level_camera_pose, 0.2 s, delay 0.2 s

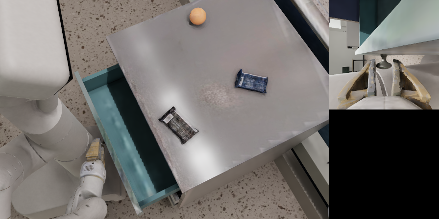R -239 1173 308, 3 37 93, 17 91 -37, 31. Camera 1003, 0 94 35, 100 0 0
R440793327503537593517591463031

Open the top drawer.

R438793326503537593517591463000
